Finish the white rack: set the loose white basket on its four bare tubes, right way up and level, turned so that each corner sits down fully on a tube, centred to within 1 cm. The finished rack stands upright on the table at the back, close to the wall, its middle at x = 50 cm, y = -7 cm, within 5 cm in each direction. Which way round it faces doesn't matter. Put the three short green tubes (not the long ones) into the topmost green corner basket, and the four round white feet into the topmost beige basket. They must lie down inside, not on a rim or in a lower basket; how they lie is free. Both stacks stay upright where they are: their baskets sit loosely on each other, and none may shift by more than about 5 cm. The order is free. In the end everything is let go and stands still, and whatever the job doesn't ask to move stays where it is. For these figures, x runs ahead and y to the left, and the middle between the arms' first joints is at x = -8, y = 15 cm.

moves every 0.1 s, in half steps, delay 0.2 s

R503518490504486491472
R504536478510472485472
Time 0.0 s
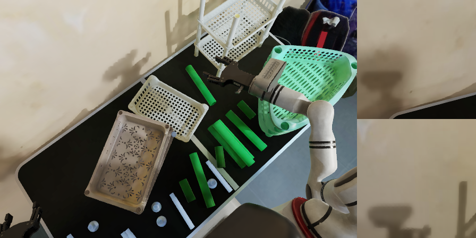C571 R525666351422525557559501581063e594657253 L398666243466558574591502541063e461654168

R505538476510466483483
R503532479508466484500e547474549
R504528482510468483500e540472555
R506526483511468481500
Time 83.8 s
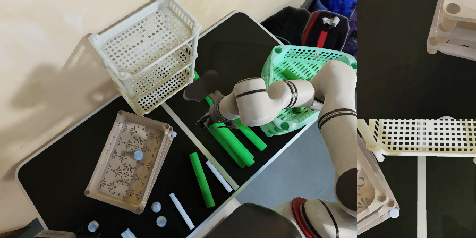C571 R520684312482596521574500567033e582622309 L426718226504592540599500489047e462653162

L502512510
L503512508e497498492
L503512508e495496491
L499508502
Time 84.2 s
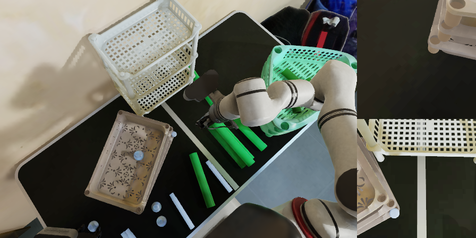C571 R520684312482596521574500567033e582622309 L426721228504592540599500489047e463654162

L499504502500498500460
L500502500500498500460
L500500500503500499468
L502500501503500499485
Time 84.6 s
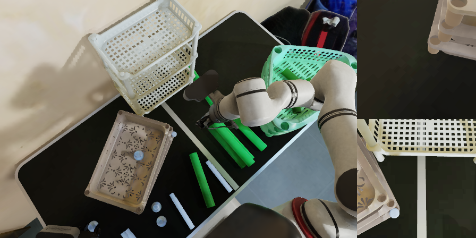C571 R520684312482596521574500567033e582622309 L426723228504592540599500489024e462653162

L500500500500498500485
L499500502500498500485
L499500502
hold
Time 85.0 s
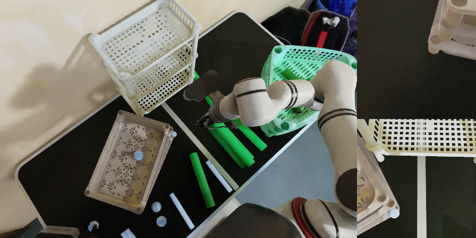C571 R520684312482596521574500567033e582622309 L426723228504591540599500489016e462653161

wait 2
L502470501
L502440501
L507412512497502501490
L517396519
L528392534495504502490
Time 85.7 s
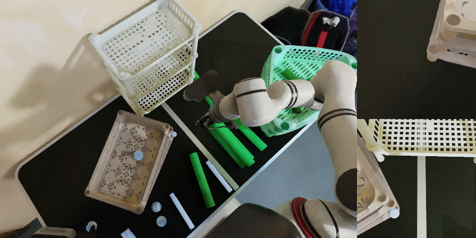C571 R520684312482596521574500567033e582622309 L427714229505592540600499490016e460652162

L533398538492502503490
L536422544494504504490
L534446541494504504490
L537466542495502502490e465474541
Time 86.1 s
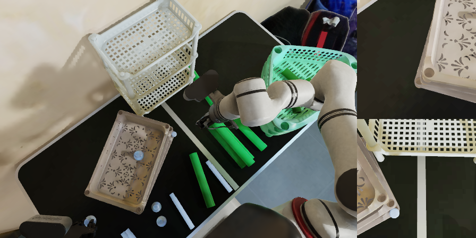C571 R520684312482596521574500567033e582622309 L433693235504593536600499490016e450648170

L543474549496502503490e467472537
L543490549496504503490
L546502553496504503490
L547508549496502500490
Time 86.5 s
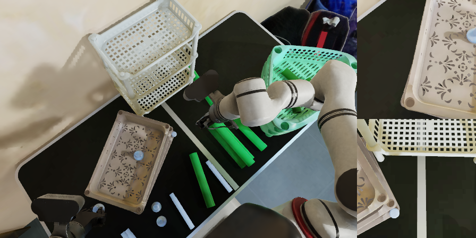C571 R520684312482596521574500567033e582622309 L441687244503595532600500490016e444644180

L545516549e499490539
L543524545496502500490e500490531
L523514527
L520518523
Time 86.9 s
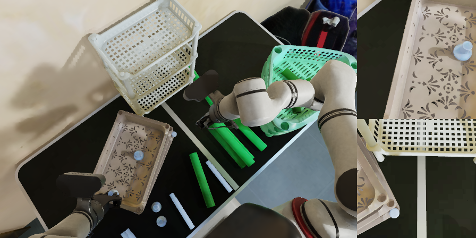C571 R520684312482596521574500567033e582622309 L450690254503596529599500489016e445643189

L518530522
L523530522
L514518513498498499490e499498506
L510516507e497496501
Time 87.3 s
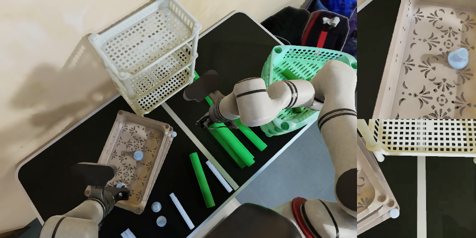C571 R520684312482596521574500567033e582622309 L454694259503596528599500488016e446643193

L504518506
L504518506
L505516504
L505514504
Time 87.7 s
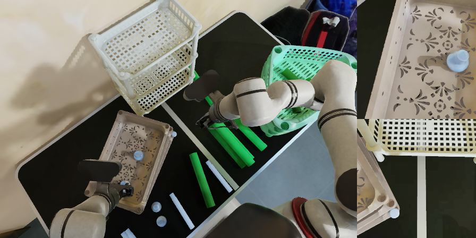C571 R520684312482596521574500567033e582622309 L456698261503596527599500489016e447643193

L505514503
L505514503
L505514503
L504508502500500500518
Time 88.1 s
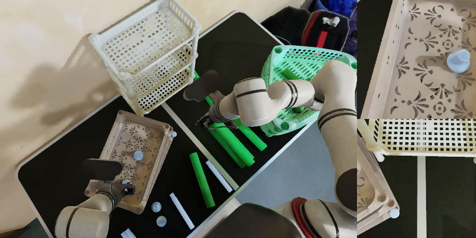C571 R520684312482596521574500567033e582622309 L457701262503596527599500489016e448644193

L502502501500500500518e495496497
L500500500500500500514e492496498
hold
hold
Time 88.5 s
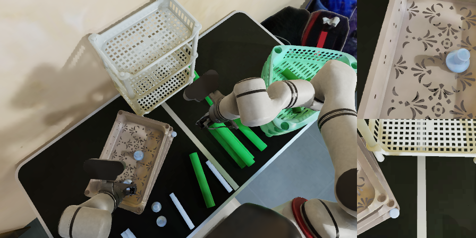C571 R520684312482596521574500567033e582622309 L457702262503596527599500489031e448644193

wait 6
L500456496
L500412491
L510418483496492500513
L526446470487482498513
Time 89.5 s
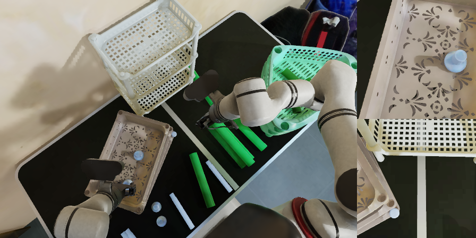C571 R520684312482596521574500567033e582622309 L457696261504596527599499490032e447643195

L541472460482478496508
L548486456481478493500e499480530
L547494454481476493500e496480522
L538496454480474495500
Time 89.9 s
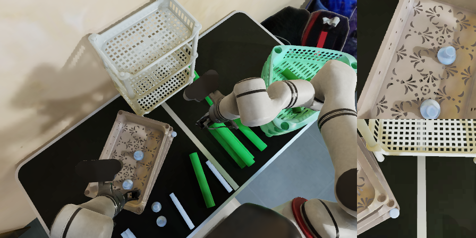C571 R520684312482596521574500567033e582622309 L463686255503598518600496506045e446638203

L541500457478472494500
L541504460477470493500
L539508461478472494500
L537512460479472492500
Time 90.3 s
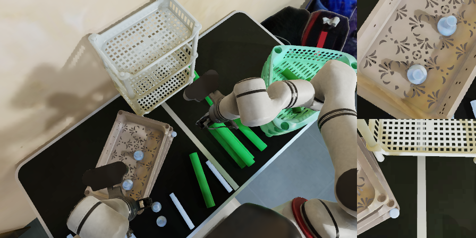C571 R520684312482596521574500567033e582622309 L471686246505600506596494526045e447636207

L538522458478472491500
L537530460478472494500e503508495
L526520475487484496500e490496493
L514522485493490497500
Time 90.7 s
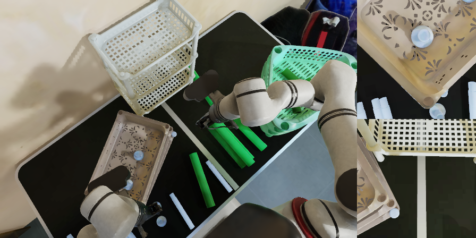C571 R520684312482596521574500567033e582622309 L480689237511599489586496551045e448636209

L511528487492486498500
L513528486491488496500
L511524490493490497500e482488491
L508516493496494498500e473478496
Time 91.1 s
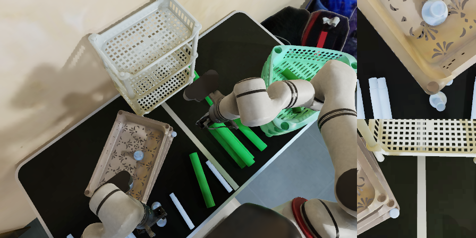C571 R520684312482596521574500567033e582622309 L483695234515598484580498560045e448637207

L499512497498496499500
L501512498496496498500
L501514498496496498500
L503514499498496499500e487486500
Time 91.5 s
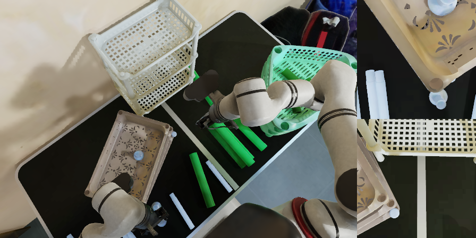C571 R520684312482596521574500567033e582622309 L484698232517597482578499563045e445635206

L504514497496496498500e484482501
L500512500497496501500
L500506500
hold
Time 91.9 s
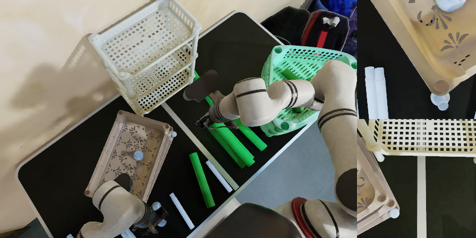C571 R520684312482596521574500567033e582622309 L484701232518596479575500566045e443634205

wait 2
L497530505
L496558509
L495564506
L498536504
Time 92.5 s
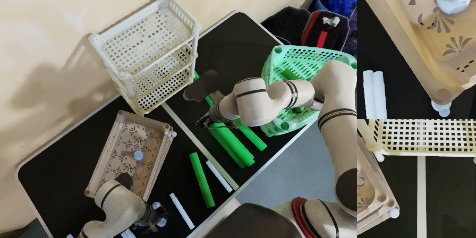C571 R520684312482596521574500567033e582622309 L484705233518596480575500566045e444635205

L504528497
L508532493
L509532491
L507526495
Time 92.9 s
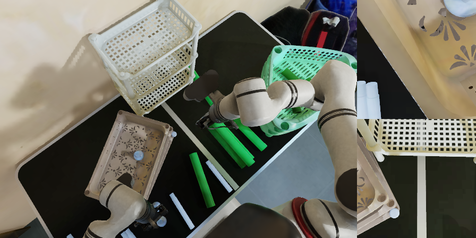C571 R520684312482596521574500567033e582622309 L484714233518596480575500566045e446637203

L506522496
L504518495
L504516495
L504514495
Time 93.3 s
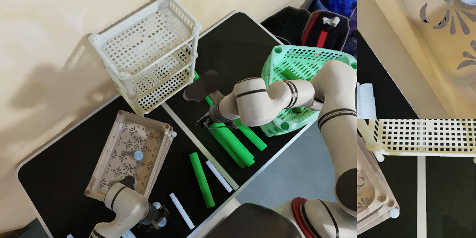C571 R520684312482596521574500567033e582622309 L485719232518596479575500567045e447640202

L504514495
L504514497
L504510497
L503504499501500498460
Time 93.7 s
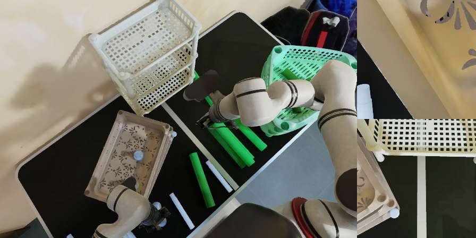C571 R520684312482596521574500567033e582622309 L485722231518596479575500567045e448641201

L501502498499500497460
L500500500500500500469
L500500500500500500485
L500500500500500500485
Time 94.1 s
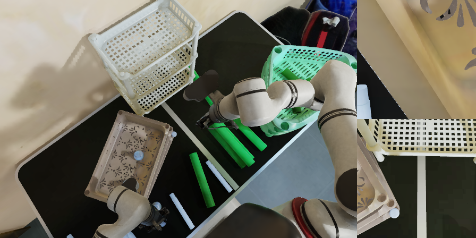C571 R520684312482596521574500567033e582622309 L486723231519596479575500566017e448641200

L500500500500500500485
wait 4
L500470500
L500440500
L494410504503502504490
L492392507505502507490
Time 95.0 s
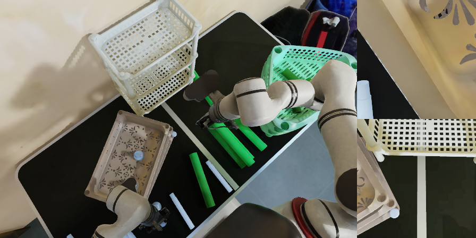C571 R520684312482596521574500567033e582622309 L486720231519596479574500567016e447641201

L486394520507502508490
L480404528507502508490
L476424535508502506490
L475442539508502506490e479438530
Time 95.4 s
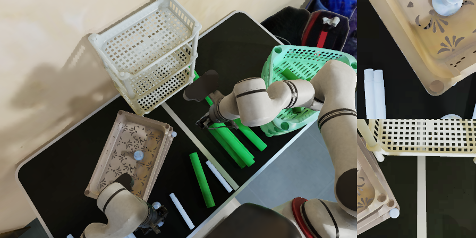C571 R520684312482596521574500567033e582622309 L484698234515597483574500567016e443632207

L471458546507500508490e481436526
L467466555507500508490
L465480559507500508490
L466490561508500506490
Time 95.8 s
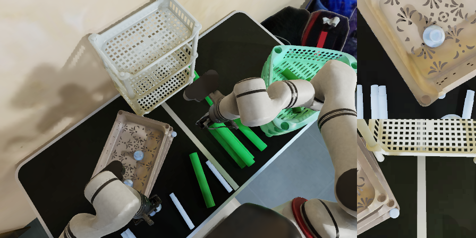C571 R520684312482596521574500567033e582622309 L480687241511599488575500566016e440622212

L467494560508500506490
L467500560508498506490e503472517
L466506561506498505490e507476519
L465518559505498507490
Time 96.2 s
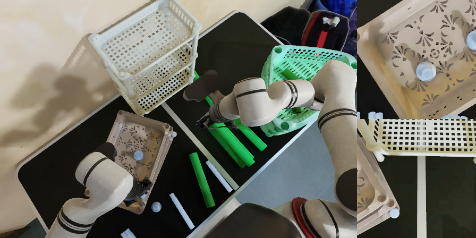C571 R520684312482596521574500567033e582622309 L472685255506600494575500566016e441616217

L469526554505500507490
L478536545
L483538536504500502490
L489532523
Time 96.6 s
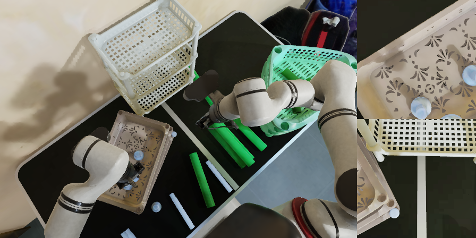C571 R520684312482596521574500567033e582622309 L466688266502600497575500566016e443614220

L493528514502500501490
L496528509
L497526505
L496522503
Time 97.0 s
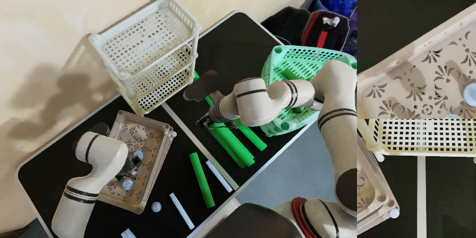C571 R520684312482596521574500567033e582622309 L463695272501600500575500566016e446615222

L499516502
L499514502
L498516504
L496516503
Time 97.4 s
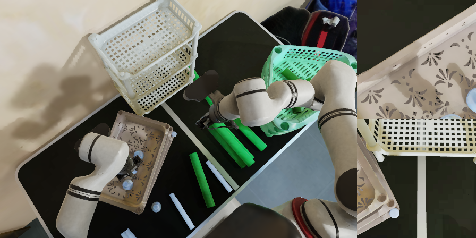C571 R520684312482596521574500567033e582622309 L462699273501600500575500566016e447617222

L499514502
L500508500502498501518
L500504500502500501518
L498502499500500500514
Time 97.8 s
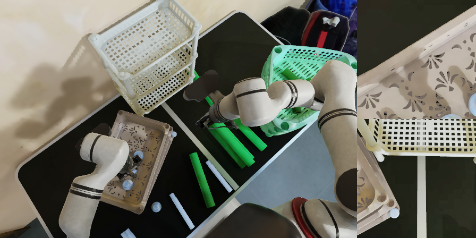C571 R520684312482596521574500567033e582622309 L462701273501600500575500566016e448618222

hold
hold
hold
hold
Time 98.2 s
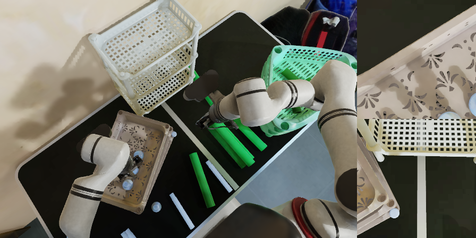C571 R520684312482596521574500567033e582622309 L462702273500600500575500567033e447618222

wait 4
L500454500
L500410500
L513418491499494502506
L526446473496486503506
L542474458495482502500
L548488452494478504500
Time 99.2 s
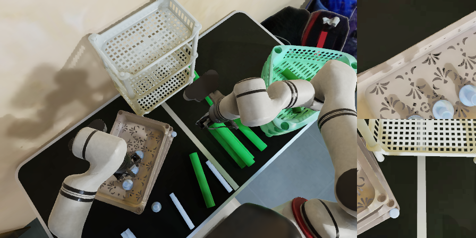C571 R520684312482596521574500567033e582622309 L464688271500600499571500570036e446613223

L551498449494480504500
L550502451495478502500
L548506450494474504500
L547514449492472503500
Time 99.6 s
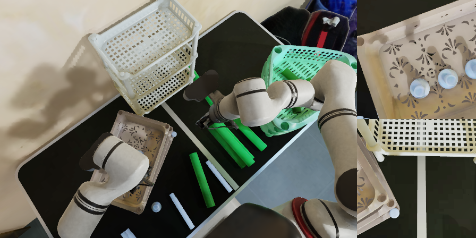C571 R520684312482596521574500567033e582622309 L473685262498600496557505582038e447614223

L547518449492474503500
L539530452494476504500
L530536461495482502500
L518528471496488500500e498508495
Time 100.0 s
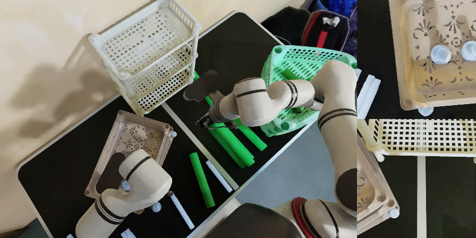C571 R520684312482596521574500567033e582622309 L481687253497600491539509591038e450618224

L509526482497490501500e492498494
L501526489499492502500
L500524491500494500500
L504522491500494500500
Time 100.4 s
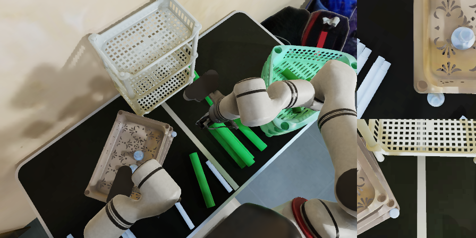C571 R520684312482596521574500567033e582622309 L485694247497599488528513595038e450622223

L503518493
L504514495498498499500
L504510497
L502510496500498500500
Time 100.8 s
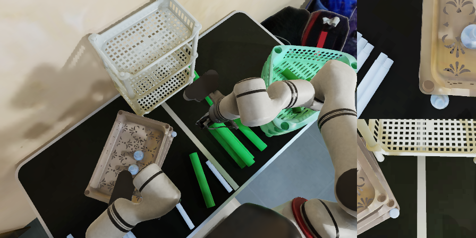C571 R520684312482596521574500567033e582622309 L485698246497599487524513596038e450624221

L500512496500498500500e496496498
L499514497498498499500e496496500
L498508499
hold
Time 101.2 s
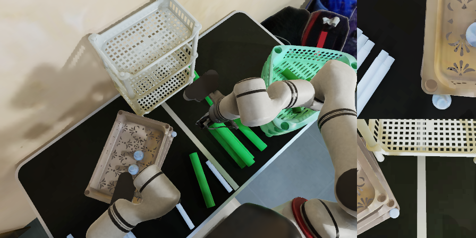C571 R520684312482596521574500567033e582622309 L485701245497599487522514597038e450625221

hold
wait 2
L488528497507500508500
L478554494515502514500
L479558492515502514500
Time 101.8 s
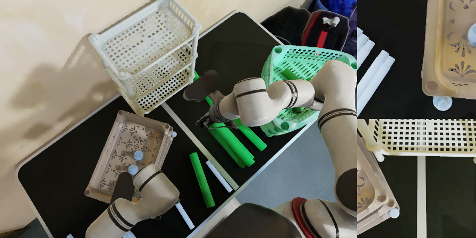C571 R520684312482596521574500567033e582622309 L485701245498599486522514597038e450624220

L490532497507500508500
L496528498
L498534499
L497534496
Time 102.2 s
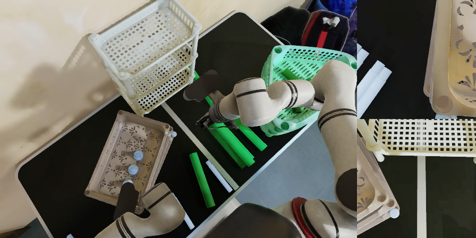C571 R520684312482596521574500567033e582622309 L481712244488599495521507598038e449629216

L498528499
L498522499
L501518498
L501514498
